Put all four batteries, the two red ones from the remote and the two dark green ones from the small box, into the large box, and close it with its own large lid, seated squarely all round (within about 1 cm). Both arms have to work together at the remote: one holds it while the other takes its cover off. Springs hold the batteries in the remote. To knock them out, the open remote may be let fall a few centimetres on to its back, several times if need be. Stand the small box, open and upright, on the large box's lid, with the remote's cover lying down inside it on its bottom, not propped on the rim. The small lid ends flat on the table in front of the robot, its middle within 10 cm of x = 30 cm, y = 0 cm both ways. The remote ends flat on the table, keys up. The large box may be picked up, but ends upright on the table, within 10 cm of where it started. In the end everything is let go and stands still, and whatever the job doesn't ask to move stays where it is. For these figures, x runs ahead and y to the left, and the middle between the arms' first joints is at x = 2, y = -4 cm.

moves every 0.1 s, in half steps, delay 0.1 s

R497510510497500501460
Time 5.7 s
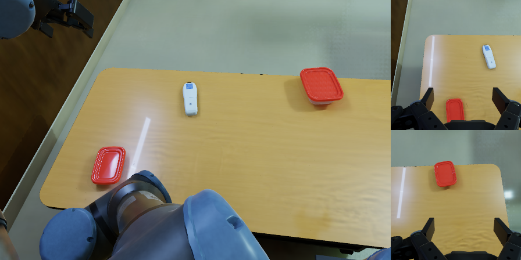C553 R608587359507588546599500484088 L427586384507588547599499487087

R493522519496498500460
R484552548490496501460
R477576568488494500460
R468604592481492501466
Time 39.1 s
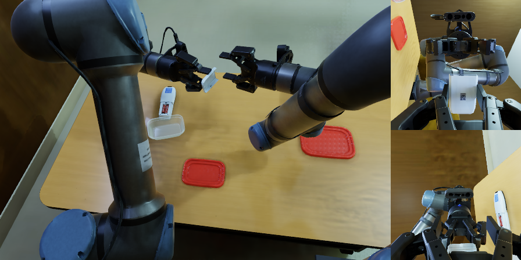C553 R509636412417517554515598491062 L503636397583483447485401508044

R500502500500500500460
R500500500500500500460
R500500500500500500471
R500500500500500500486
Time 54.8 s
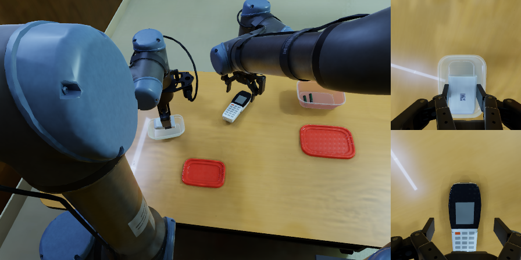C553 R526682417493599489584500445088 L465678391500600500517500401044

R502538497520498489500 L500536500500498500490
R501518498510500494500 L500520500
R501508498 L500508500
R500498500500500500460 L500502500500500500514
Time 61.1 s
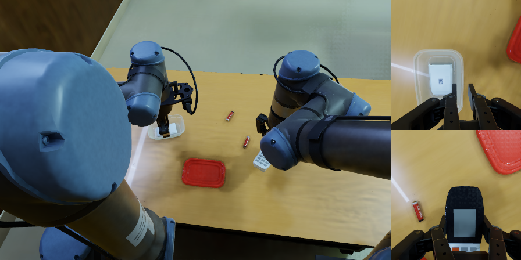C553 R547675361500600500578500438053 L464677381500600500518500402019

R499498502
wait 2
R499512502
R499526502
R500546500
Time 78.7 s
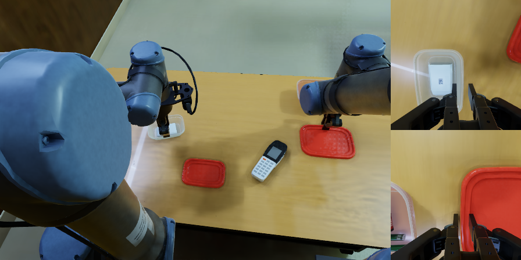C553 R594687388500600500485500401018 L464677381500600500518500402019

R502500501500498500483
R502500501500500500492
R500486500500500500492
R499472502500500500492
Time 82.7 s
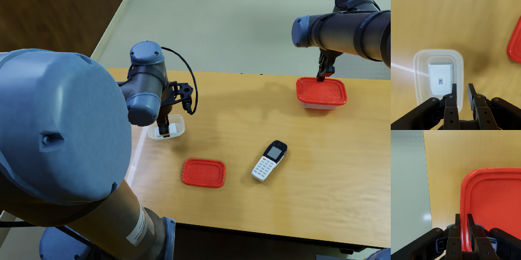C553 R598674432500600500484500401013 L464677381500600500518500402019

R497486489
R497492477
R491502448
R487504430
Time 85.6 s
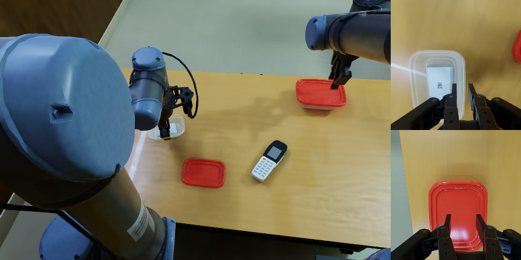C553 R604664414500600499485499401046 L464682381500600500518500402019

R635454426502500501535 L501502498498500499481
R634454423500500500522 L500500500500500500481
R636454424500500500509
R623458430 L499486502
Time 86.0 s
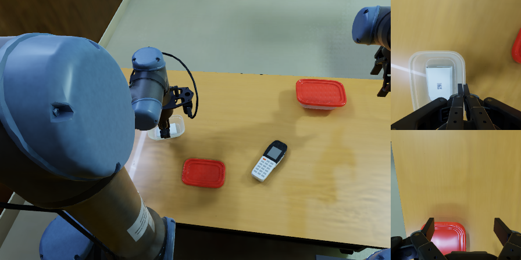C553 R629656399500600500484500401088 L464682381500600500518500402003

R611464439 L501472498
R577472459 L506436501
R553478473 L510412503
R522488490 L548416514500504500498
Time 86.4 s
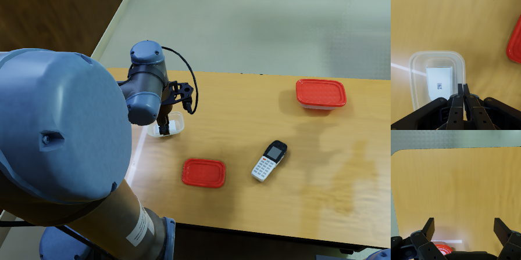C553 R648651389500600499485499401088 L465675381500600500518500402003

R511492497 L581436519500506500498
R501496503 L626470529500510500498
R501494503 L641488532500510500498
R501496503 L655502536500512500498
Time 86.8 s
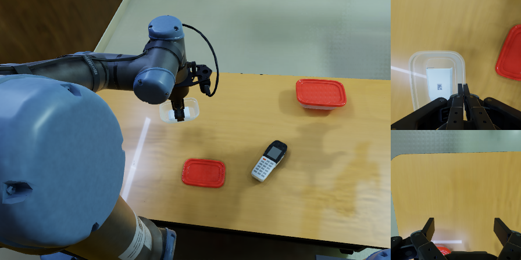C553 R650651388500600499485499401088 L481664385500600500514500401002

R501496503 L653500535500512500498
L654500533500512500498
L654500533500512500498
L653500535500512500498
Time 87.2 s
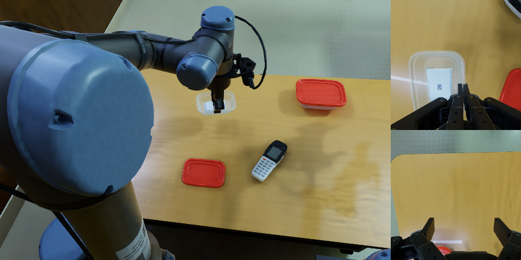C553 R650650388500600500485500401088 L509664391500600500506500400002

L653502535500512500498
L653502535499512502498
L654502533499512502498
L653500535500512500498
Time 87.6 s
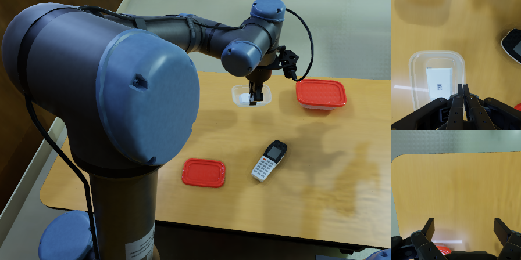C553 R650650388500600500485500401088 L541664399500600500497500400002

L651502534500512500498
L651502534500512500498
L654502533500512500498
L637502530500510500498
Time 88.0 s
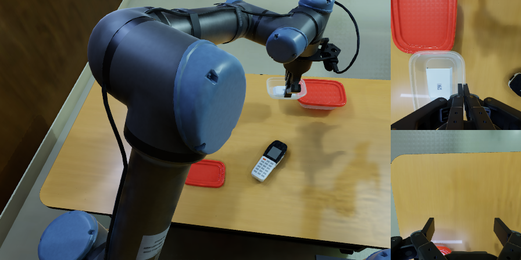C553 R650650388500600500485500401088 L569664405500600500489500401002

L623502527500508500498
L582504517497506501498
L558502512
L523502504
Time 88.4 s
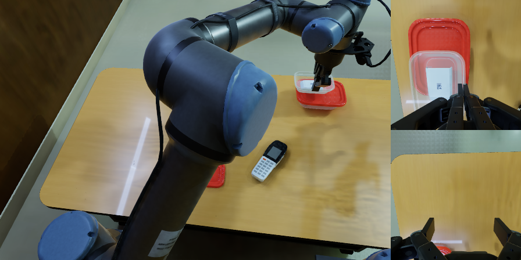C553 R650650388500600500485500401088 L586664409500600500486500401002

L511502502
hold
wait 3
L514504496
L528510495
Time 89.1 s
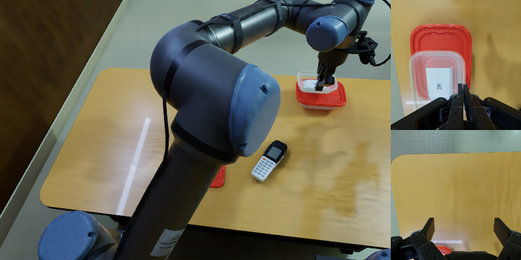C553 R650650388500600500485500401088 L588665410500600499485499401002

L536518493
L535522495
L521524496
L511526497
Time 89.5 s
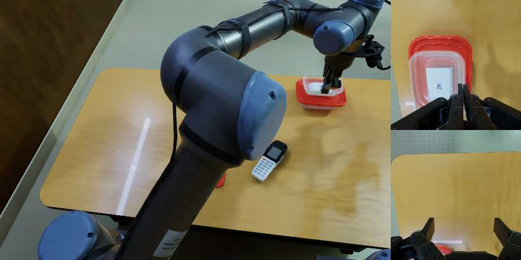C553 R650650388500600500485500401088 L594668409500600499485499401002

L501518498
L501510498
L500502500500500500514
L500502500500500500511
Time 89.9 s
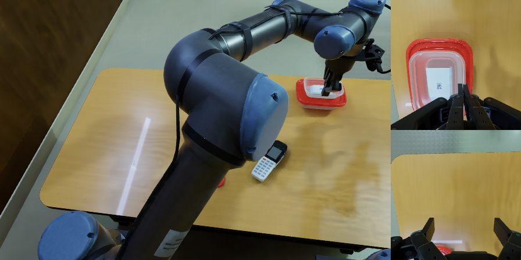C553 R650650388500600500485500401088 L595670409500600499485499401002

L500502500500500500511
hold
L500484500
L500466500
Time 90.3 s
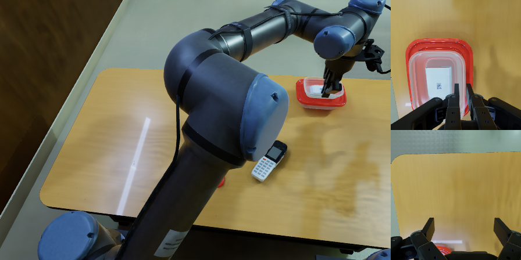C553 R650650388500600500485500401088 L594670409500600499485499401013

L493430500502500501540
L486404504503500499540
L450400510503500499540
L419412516501500498540
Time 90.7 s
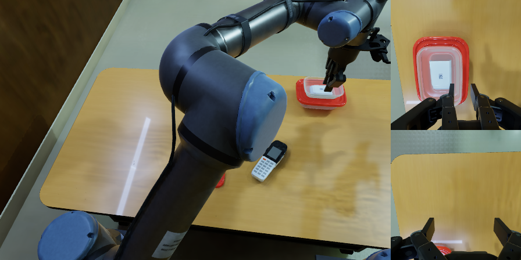C553 R650650388500600500485500401088 L593659408499600500485500401033

L419436513500500500540
L446454510501500498535
L476478505500500500521
L488488505501500498508
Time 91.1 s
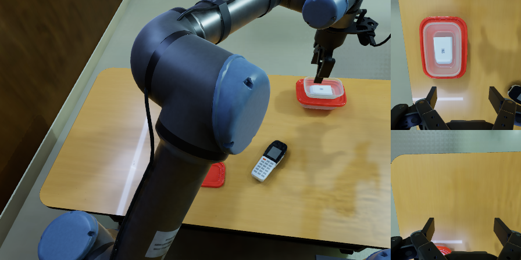C553 R650650388500600500485500401088 L580649411500600500485500401087

L499494502
hold
L499494502
L499494502
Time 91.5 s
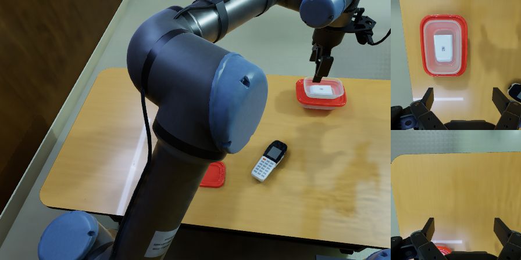C553 R650650388500600500485500401088 L580649411500600500485500401088

L499494502
hold
hold
hold
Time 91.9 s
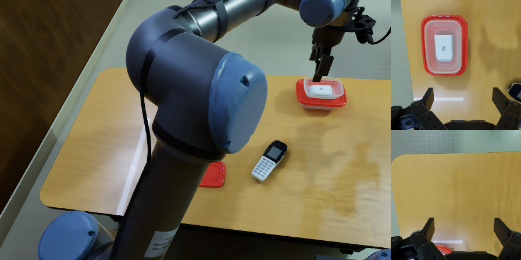C553 R650650388500600500485500401088 L580648411500600500485500401088

hold
hold
hold
hold
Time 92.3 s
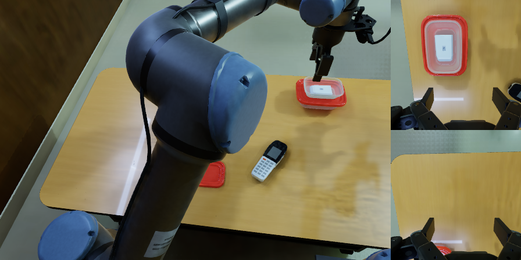C553 R650650388500600500485500401088 L580648411500600500485500401088

hold
hold
hold
hold
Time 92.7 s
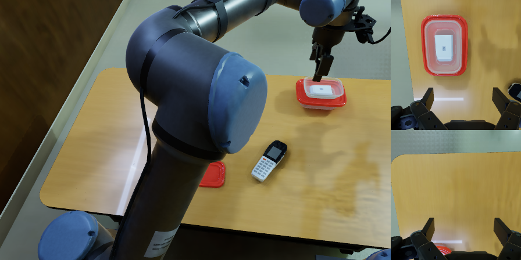C553 R650650388500600500485500401088 L580648411500600500485500401088

hold
hold
hold
hold
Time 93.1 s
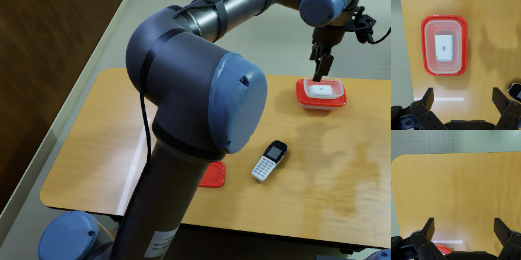C553 R650650388500600500485500401088 L580648411500600500485500401088

done
